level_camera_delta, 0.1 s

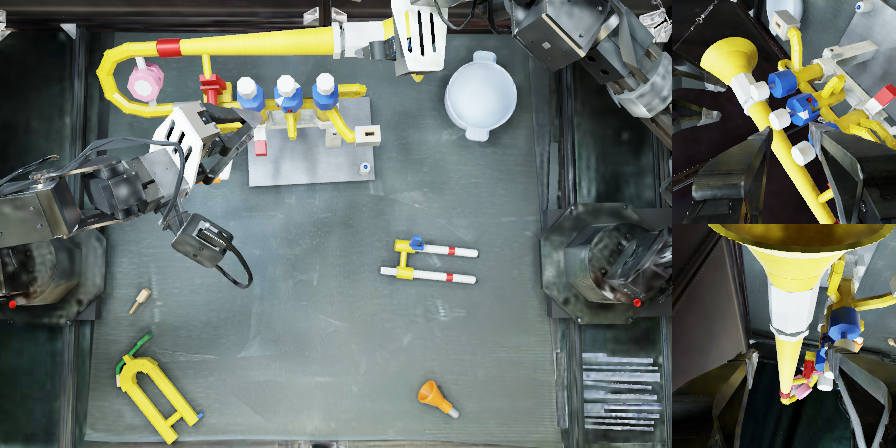R 38 540 274, -42 90 13, 10 19 -98, 53. L -90 547 153, 69 57 45, -47 82 -31, 29. Camera 857, 2 100 8, 100 -2 0

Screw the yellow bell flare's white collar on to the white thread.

R506504499501499499501 L500500500500500500501
